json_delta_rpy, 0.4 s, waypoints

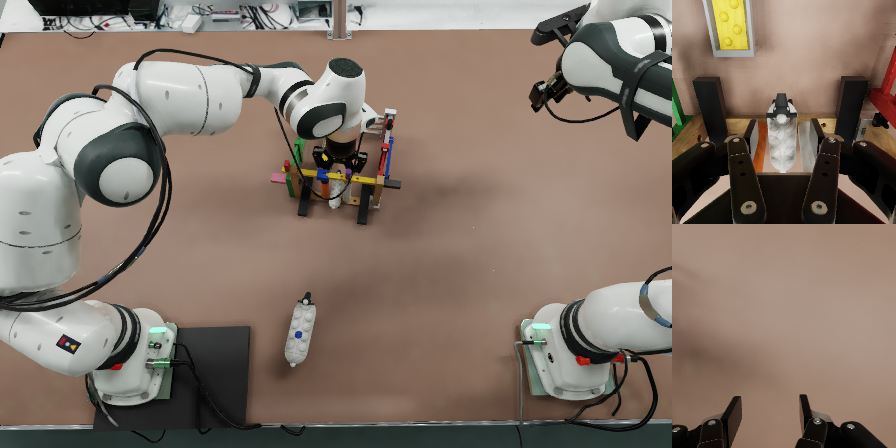R 468 -443 314, 7 -3 -100, 38 -92 6, 52. L 414 18 75, -18 4 -98, -16 -99 -1, 50. Camera -85 30 1055, 34 0 -94, -1 -100 0

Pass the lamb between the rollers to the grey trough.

{"right": {"position": {"x": 28.7, "y": -77.6, "z": 4.9}, "rotation": {"roll": 2.5, "pitch": 4.1, "yaw": -21.4}}, "left": {"rotation": {"roll": 0.0, "pitch": 0.0, "yaw": -0.1}}}
